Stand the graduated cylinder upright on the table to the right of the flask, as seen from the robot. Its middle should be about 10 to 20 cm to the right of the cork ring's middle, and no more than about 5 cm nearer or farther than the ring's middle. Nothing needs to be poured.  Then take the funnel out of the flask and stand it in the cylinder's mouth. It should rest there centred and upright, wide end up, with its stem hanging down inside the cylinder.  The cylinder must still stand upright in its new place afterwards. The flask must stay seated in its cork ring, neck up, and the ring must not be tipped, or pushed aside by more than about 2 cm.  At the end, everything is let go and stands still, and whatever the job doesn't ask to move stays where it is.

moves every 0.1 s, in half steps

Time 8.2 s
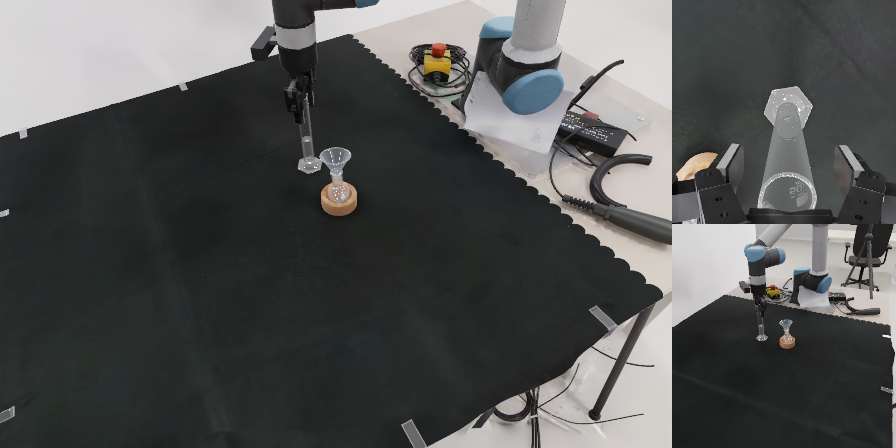C549 R476642455499600500525500597061

R500504500499500498525
R499502498500500500522
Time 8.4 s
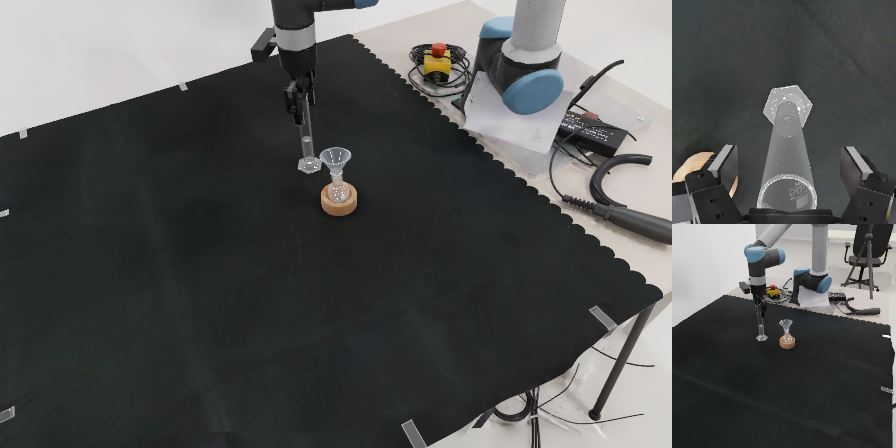C549 R476642455500600500525500597067

R499498498500500500518
R499498498500500500506
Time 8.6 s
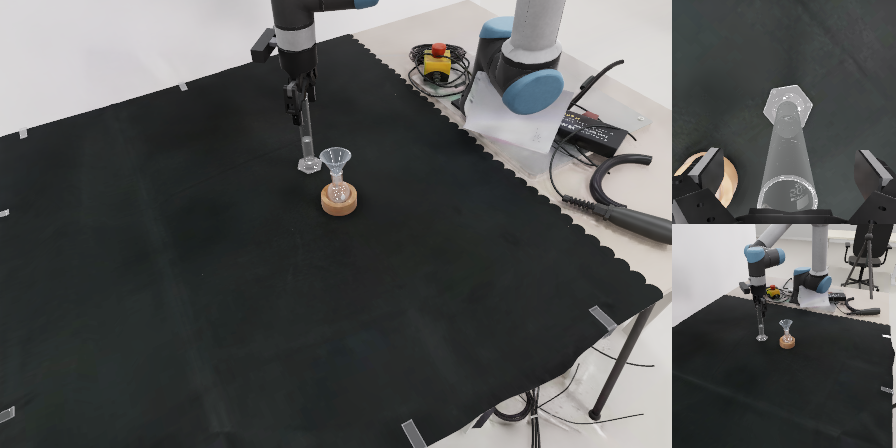C549 R476642455500600500525500597085

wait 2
R500476500
R500452500
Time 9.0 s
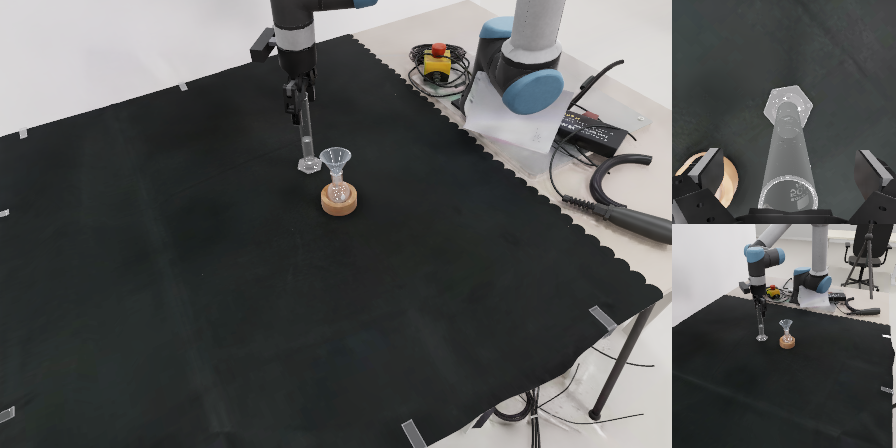C549 R476641455500600500525500597085

R503414495
R507382489
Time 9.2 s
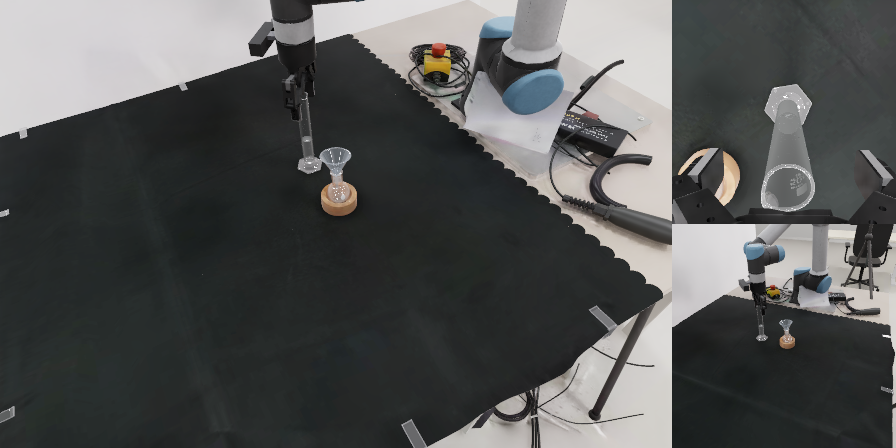C549 R476637455500600500525500597085

R528382452
R549392417497500500500
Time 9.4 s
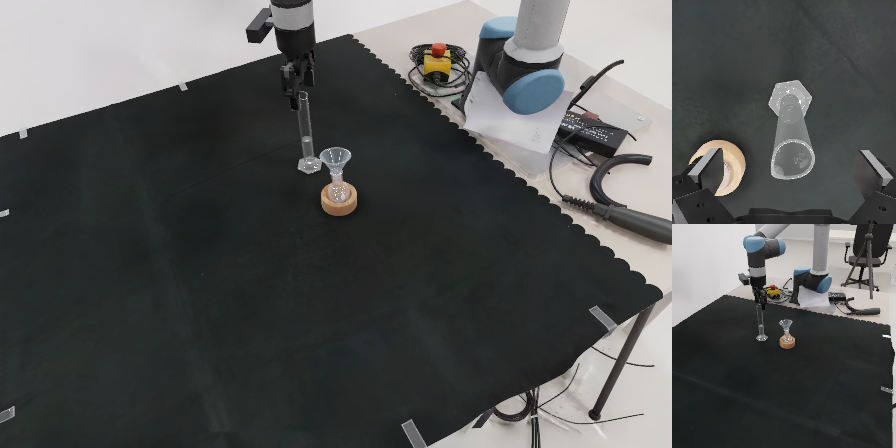C549 R477630453500600500525500597085

R571428381493500501500
R585458354490500500500
